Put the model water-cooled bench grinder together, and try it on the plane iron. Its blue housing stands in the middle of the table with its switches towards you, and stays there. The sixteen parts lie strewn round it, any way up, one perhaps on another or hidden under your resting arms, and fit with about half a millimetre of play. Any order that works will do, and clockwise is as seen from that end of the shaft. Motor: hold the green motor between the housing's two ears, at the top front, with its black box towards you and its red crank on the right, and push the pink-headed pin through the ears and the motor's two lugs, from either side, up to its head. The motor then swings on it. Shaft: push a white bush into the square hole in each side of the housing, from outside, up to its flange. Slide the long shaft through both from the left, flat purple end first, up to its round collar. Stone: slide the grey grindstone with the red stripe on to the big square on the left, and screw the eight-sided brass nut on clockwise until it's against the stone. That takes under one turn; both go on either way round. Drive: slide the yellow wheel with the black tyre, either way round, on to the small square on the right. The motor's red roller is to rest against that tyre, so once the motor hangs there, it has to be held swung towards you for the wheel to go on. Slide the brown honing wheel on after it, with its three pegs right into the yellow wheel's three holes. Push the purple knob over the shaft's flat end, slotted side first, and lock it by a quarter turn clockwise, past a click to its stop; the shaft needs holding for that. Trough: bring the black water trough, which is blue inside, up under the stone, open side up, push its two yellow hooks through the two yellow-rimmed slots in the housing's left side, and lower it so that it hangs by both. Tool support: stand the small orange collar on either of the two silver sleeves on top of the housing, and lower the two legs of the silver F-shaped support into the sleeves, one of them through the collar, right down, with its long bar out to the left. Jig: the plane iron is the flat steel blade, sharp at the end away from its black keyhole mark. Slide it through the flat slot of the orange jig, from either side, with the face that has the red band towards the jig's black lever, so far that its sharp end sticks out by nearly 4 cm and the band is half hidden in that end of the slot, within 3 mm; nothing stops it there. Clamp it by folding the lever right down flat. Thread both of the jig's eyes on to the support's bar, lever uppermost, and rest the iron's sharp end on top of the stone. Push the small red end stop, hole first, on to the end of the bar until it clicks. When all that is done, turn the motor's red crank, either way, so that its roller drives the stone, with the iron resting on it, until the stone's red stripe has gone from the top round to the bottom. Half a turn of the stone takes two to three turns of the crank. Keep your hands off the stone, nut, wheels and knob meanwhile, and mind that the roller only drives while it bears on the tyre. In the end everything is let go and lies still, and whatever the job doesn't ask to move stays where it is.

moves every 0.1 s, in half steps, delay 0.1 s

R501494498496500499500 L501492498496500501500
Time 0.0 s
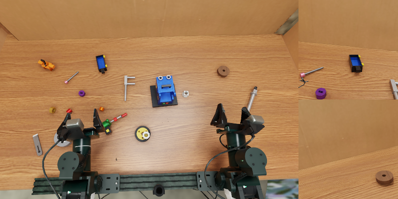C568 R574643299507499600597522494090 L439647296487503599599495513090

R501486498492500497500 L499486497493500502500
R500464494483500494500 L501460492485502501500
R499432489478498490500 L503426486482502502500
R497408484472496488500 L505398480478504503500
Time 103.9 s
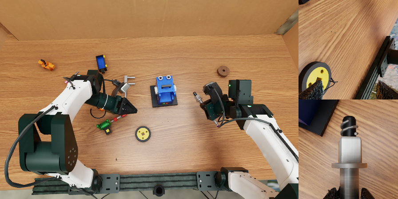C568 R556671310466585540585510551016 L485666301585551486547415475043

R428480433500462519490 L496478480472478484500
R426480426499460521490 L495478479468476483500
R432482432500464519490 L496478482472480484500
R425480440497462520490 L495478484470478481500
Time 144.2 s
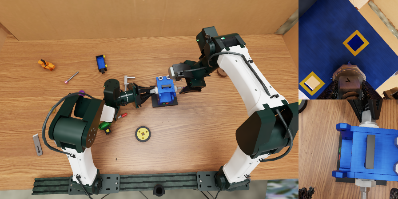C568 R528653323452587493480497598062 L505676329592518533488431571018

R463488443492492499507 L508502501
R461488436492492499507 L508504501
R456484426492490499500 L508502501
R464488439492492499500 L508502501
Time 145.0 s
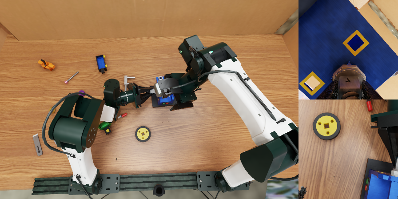C568 R515645305453587486468498595076 L505676329592518533488431571018

R455558457494496498507 L508502501
R459568454491498497500 L508502501
R463576453489498496507 L508502501
R467578455493500496507 L508504501
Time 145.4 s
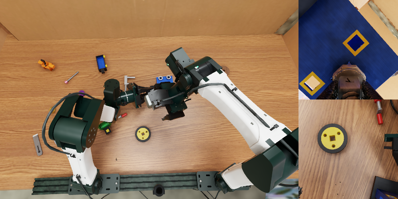C568 R508652299453587484464497593084 L505676329592518533488431571018

R466582452493500496500 L508502501
R478562461491500495500 L508502501
R483566463491498495500 L508502501
R479576468492496497500 L508502501
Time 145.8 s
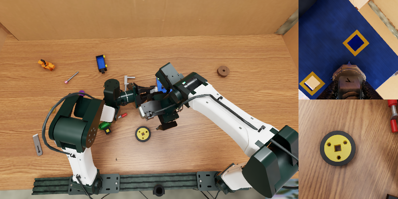C568 R503662294453587483462497592089 L505676329592518533488431571018

R479586461491492495500 L508502501
R485574463489494494500 L508502501
R491576470490494492500 L508502501
R494576475490494492500 L508502501
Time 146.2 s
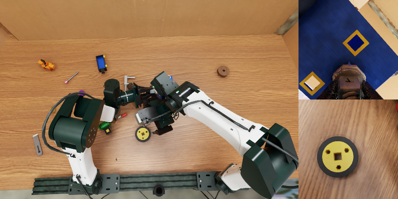C568 R500668291453586483458495591089 L505676329592518533488431571018

R496574475488494492500 L508502501
R498568474488492492500 L508502501
R498562476489492494500 L508502501
R498556476491492495500 L508502501
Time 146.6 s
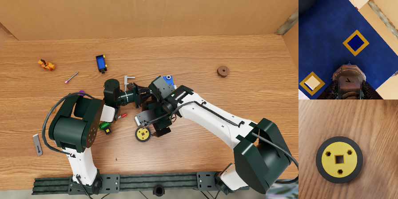C568 R498675290454587481456496590089 L505676329592518533488431571018

R500550477491494495500 L508502501
R500548477491494495500 L508502501
R500550477491492495500 L508502501
R500554475489492494500 L508502501
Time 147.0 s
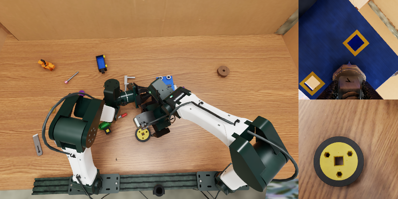C568 R498677290454587481455496589089 L505676329592518533488431571018

R500552475489492494500 L508502501
R500544475491494495500 L508502501
R501538477491496495500 L508502501
R501536477491496495500 L508502501
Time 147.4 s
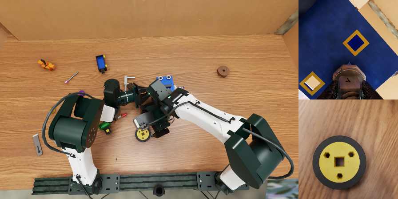C568 R498680289455587480453496588089 L505676329592518533488431571018

R503534478491496495500 L508502501
R503534478491496495500 L508502501
R502528482492498497500 L508502501
R499516489 L508502501
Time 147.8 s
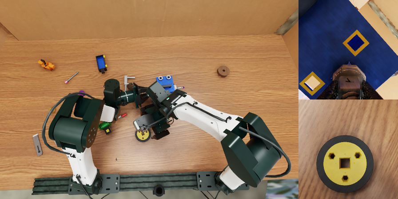C568 R498682288456587478452499588089 L505676329592518533488431571018

R498506495 L508502501
R497500497 L508502501
L508502501
L508502501
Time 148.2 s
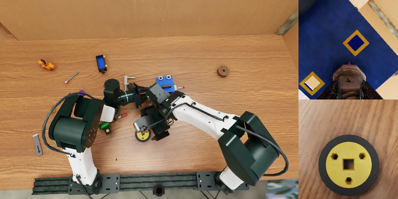C568 R498684287457587476452500588089 L505676329592518533488431571018

L508502501
L508502501
L508502501
L508502501
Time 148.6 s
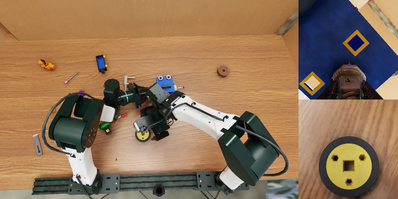C568 R498684287456587476452500588089 L505676329592518533488431571018

R495512496 L508502501
R490524492 L508502501
R487534489497498497500 L508502501
R487536487 L508502501
R492524493 L508502501
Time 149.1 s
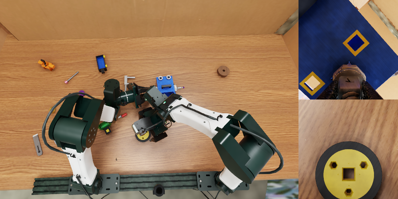C568 R496687286456586476450499587089 L505676329592518533488431571018

R493518496 L508502501
R492516497 L508502501
R493520496 L508502501
R498516495 L508502501
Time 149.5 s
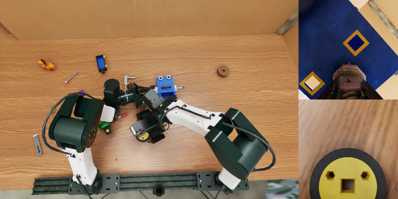C568 R494691285456586475450500586089 L505676329592518533488431571018

R499514497 L508502501
R496512499 L508502501
R496516499 L508502501
R497518497 L508502501
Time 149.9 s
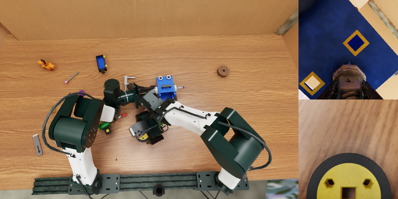C568 R492694284456586474450500586089 L505676329592518533488431571018

R499514497 L508502501
R501508498 L508502501
R501504503 L508502501
R503502503 L508502501
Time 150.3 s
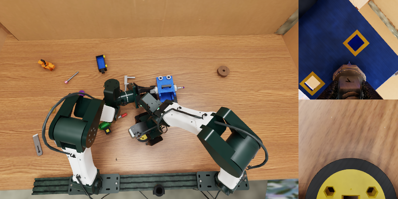C568 R492696283457586474450501586089 L505676329592518533488431571018

R503502503 L508502501
R501502503 L508502501
R502502505 L508502501
R503502503 L508502501
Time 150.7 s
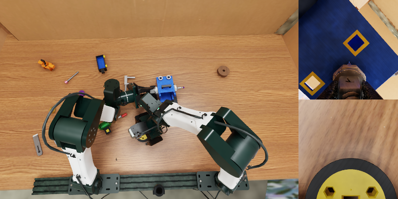C568 R492696283457586474450501587089 L505676329592518533488431571018

R503502503 L508502501
L508502501
L508502501
L508502501
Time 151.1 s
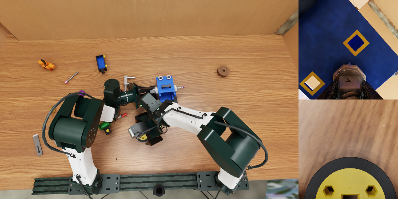C568 R492696283457587475451501587089 L505676329592518533488431571018

L508502501
L508502501
R500500500500500500460 L508502501
R500500500500500500460 L508502501
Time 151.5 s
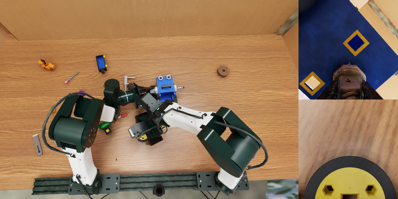C568 R492696283457587475451501587080 L505676329592518533488431571018

R500500500500500500460 L508502501
R500500500500500500460 L508502501
R500500500500500500460 L508502501
L508502501
